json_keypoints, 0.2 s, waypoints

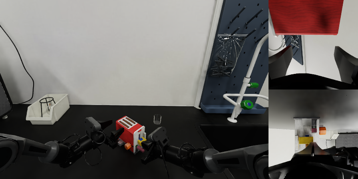R 430 -62 82, 66 66 -35, -71 71 0, 0. L 482 71 141, 71 -70 7, 71 71 -1, 80. Camera -1 -16 531, 92 0 -39, 0 -100 0
{"right": {"points": [350.6, -141.5, 123.3, 437.2, -69.0, 81.5, 423.0, -54.8, 81.6]}, "left": {"points": [397.3, 155.0, 132.2, 517.3, 105.9, 140.5, 447.0, 35.2, 141.0]}}

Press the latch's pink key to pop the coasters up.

{"right": {"points": [347.7, -139.7, 103.3, 433.1, -67.0, 59.5, 418.9, -53.0, 59.6]}, "left": {"points": [397.4, 154.9, 132.4, 517.4, 105.8, 140.7, 447.0, 35.1, 141.2]}}
